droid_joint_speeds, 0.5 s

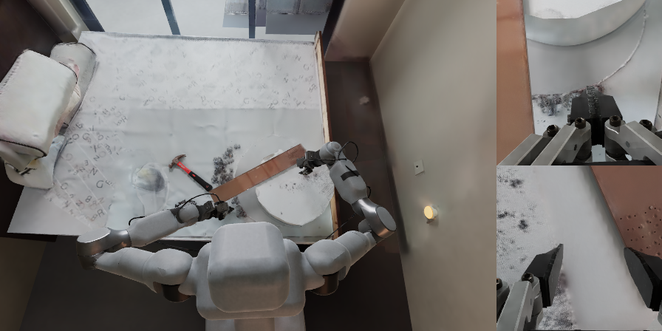R joints -26 39 -15 78 -11 -11 -70, 503 -298 167, 14 26 -96, 99 -2 14, 56. L joints 20 -23 63 -116 -39 18 10, 291 80 173, 19 -59 -78, -95 -31 0, 0. Camera 31 -10 1487, 36 0 -93, -5 -100 -2

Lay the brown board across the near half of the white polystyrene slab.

[0.17, 0.12, -0.28, 0.14, -0.17, -0.13, -0.01, 0.24, 0.00, 0.22, 0.02, -0.02, 0.05, -0.18, 0.12, 1.00]
